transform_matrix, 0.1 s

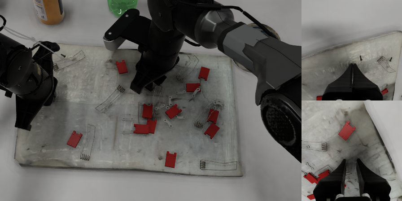R 382 -45 25, -1 9 -100, 83 -55 -5, 20. L 339 142 27, 24 -11 -96, 94 -23 26, 0. Camera -3 4 710, 44 -6 -89, 0 -100 7
right matrix: 0.557 0.831 -0.007 0.382 0.828 -0.554 0.088 -0.045 0.069 -0.055 -0.996 0.025; gripper: 0.020
left matrix: 0.247 0.939 0.241 0.339 0.967 -0.226 -0.114 0.142 -0.053 0.261 -0.964 0.027; gripper: 0.000

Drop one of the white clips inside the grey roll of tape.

right matrix: 0.550 0.835 -0.017 0.382 0.834 -0.548 0.070 -0.045 0.049 -0.053 -0.997 0.029; gripper: 0.000
left matrix: 0.239 0.947 0.215 0.332 0.970 -0.222 -0.102 0.148 -0.049 0.233 -0.971 0.015
